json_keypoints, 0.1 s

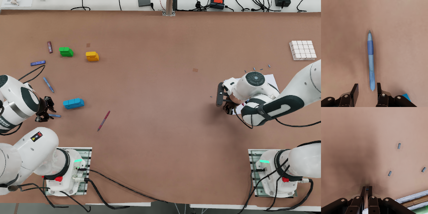R 303 -315 13, -1 1 -100, 98 -19 -1, 8. L 249 633 49, -6 -4 -100, 99 -16 -5, 36. Camera -38 56 1038, 32 0 -95, 0 -100 0
{"right": {"points": [304.4, -316.9, 132.7, 289.3, -312.5, 12.9, 317.3, -317.9, 12.6]}, "left": {"points": [256.5, 637.8, 168.4, 276.8, 628.9, 47.2, 221.8, 637.9, 50.2]}}

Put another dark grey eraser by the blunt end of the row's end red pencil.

{"right": {"points": [302.4, -317.3, 144.7, 291.9, -314.8, 24.8, 311.9, -318.6, 24.7]}, "left": {"points": [257.7, 637.4, 166.3, 278.5, 628.9, 45.2, 223.2, 637.8, 48.0]}}
